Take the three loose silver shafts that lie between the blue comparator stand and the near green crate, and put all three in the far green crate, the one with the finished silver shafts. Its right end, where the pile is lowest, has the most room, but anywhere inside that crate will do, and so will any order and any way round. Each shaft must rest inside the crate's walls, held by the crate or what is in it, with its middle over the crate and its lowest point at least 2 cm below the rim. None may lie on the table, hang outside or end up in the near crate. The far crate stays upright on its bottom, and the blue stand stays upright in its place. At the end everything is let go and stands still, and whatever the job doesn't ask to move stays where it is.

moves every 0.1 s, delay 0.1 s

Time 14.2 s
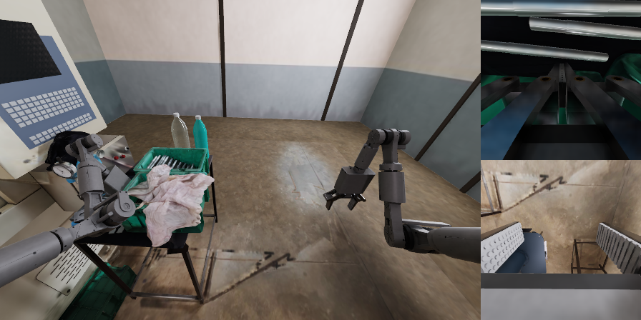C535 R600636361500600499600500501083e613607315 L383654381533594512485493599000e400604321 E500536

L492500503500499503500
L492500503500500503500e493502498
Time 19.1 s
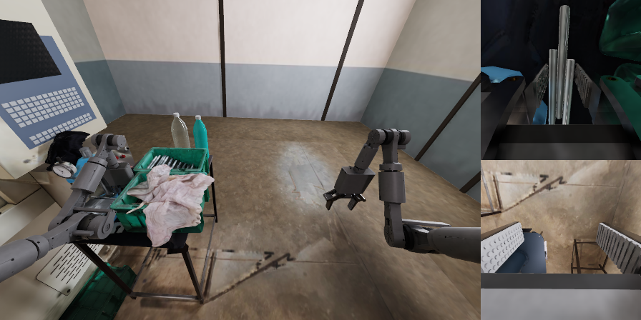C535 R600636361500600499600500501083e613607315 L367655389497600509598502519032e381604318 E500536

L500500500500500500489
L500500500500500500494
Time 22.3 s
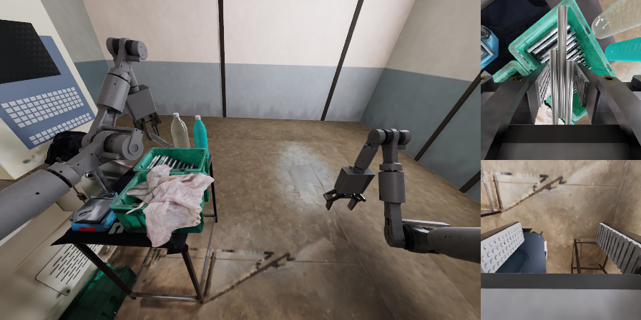C535 R600636361500600499600500501083e613607315 L402583414495597523558484580029e410553343 E500536

hold
L501505503500498502500e503503499
L503520511501494505500e511510497
L506539520503491509500e519520494
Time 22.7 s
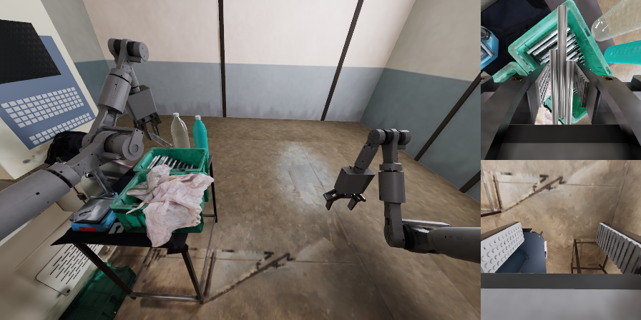C535 R600636361500600499600500501083e613607315 L402584416492597524556484581029e411554343 E500536

L510553525505490513500e525527490
L514560525506491515500e529530487
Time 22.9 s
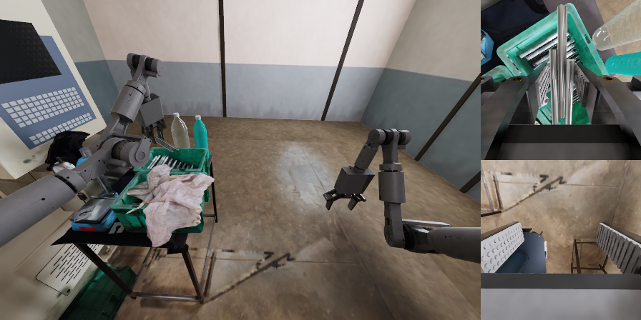C535 R600636361500600499600500501083e613607315 L403594422482595527550485585029e416558341 E500536

L520562523508495516500e531531484
L525559520509499515500e529531482
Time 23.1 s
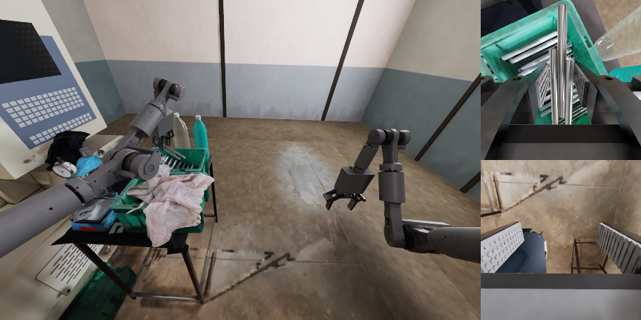C535 R600636361500600499600500501083e613607315 L406607428469590531546486587029e422565338 E500536

L529552515508502513500e525526482
L527540510506504510500e520520485
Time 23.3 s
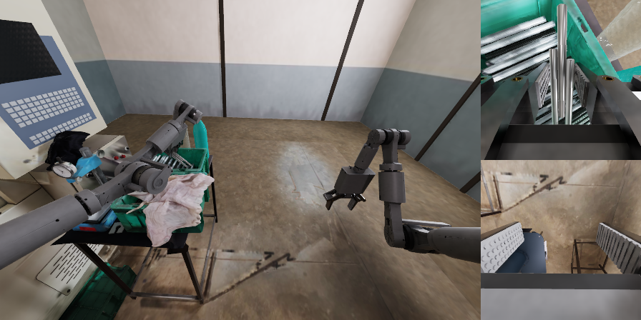C535 R600636361500600499600500501083e613607315 L411619432459584537548485587029e428571334 E500536

L519524505504504505500e512513490
L508509501e504507496
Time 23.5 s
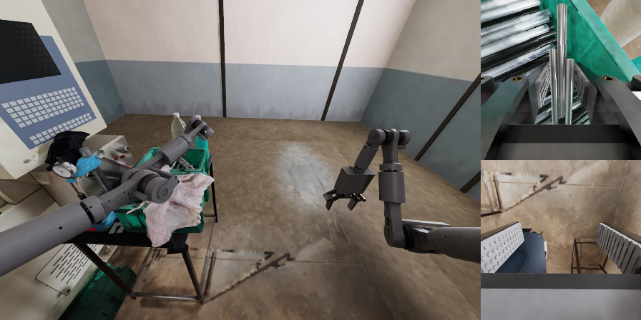C535 R600636361500600499600500501083e613607315 L417626434455579542552485584029e432575332 E500536

L501502499
hold
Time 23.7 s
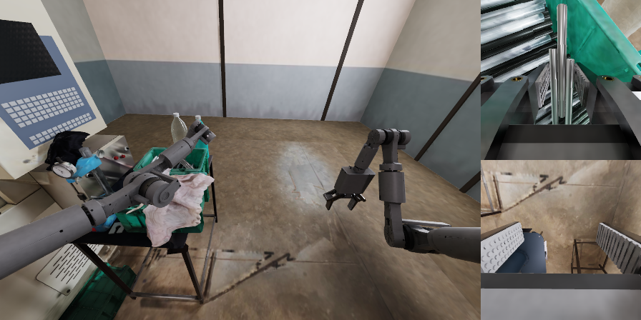C535 R600636361500600499600500501083e613607315 L418628434455579543552484584029e432576331 E500536

hold
hold
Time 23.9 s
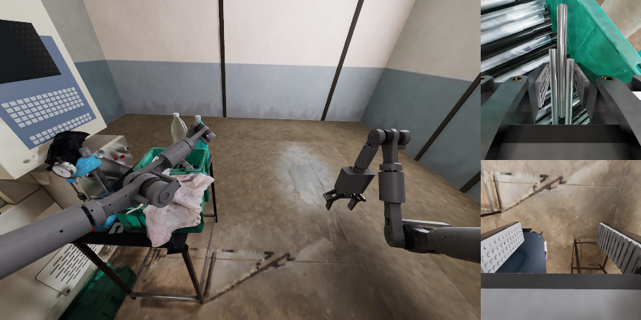C535 R600636361500600499600500501083e613607315 L418628434455579543552484584029e432576331 E500536

L500503500
L500505500
L500505500
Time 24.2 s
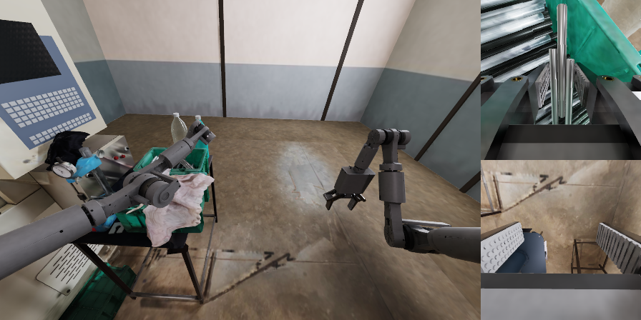C535 R600636361500600499600500501083e613607315 L418628434455579543552484584029e432576331 E500536

L499504500
L500502500500500500516
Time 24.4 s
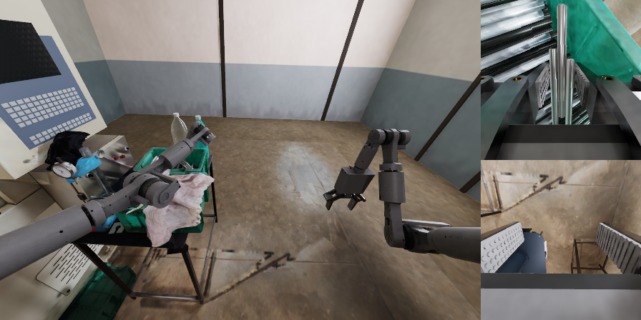C535 R600636361500600499600500501083e613607315 L418629434455578543552484584029e432577331 E500536

L500501500500500500516
L500500500500500500513
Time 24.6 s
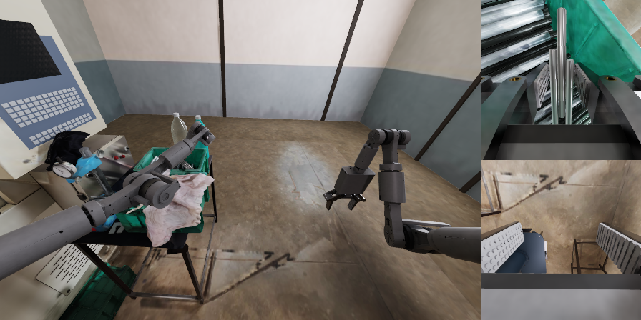C535 R600636361500600499600500501083e613607315 L418629435455578543552484584031e432577331 E500536

hold
hold
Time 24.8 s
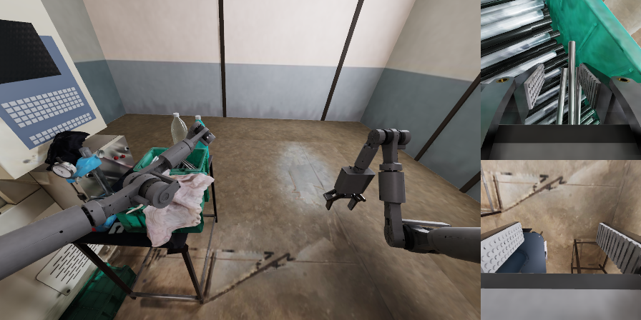C535 R600636361500600499600500501083e613607315 L418629435455578543552484584043e432577331 E500536

hold
hold
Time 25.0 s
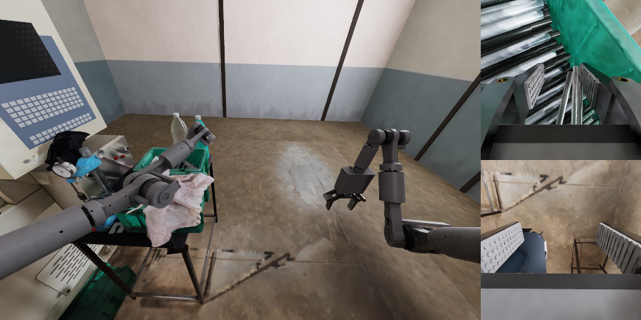C535 R600636361500600499600500501083e613607315 L418629435455578543552484584043e432577331 E500536

L500495500
L500489500
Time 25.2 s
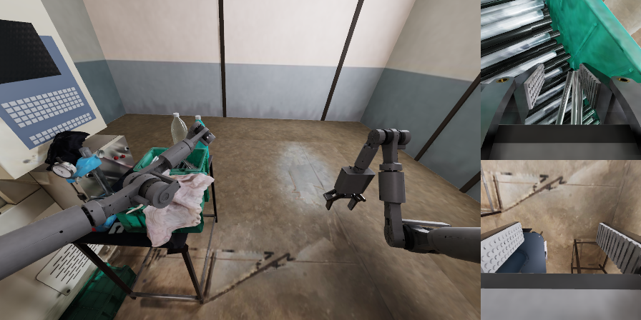C535 R600636361500600499600500501083e613607315 L418629435455578543552484584043e432577331 E500536

L500478500
L500468500
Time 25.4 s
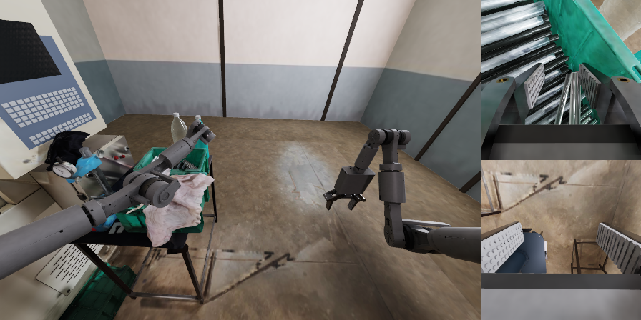C535 R600636361500600499600500501083e613607315 L418626435455578543552484584043e432576331 E500536

L501463501
L501461501
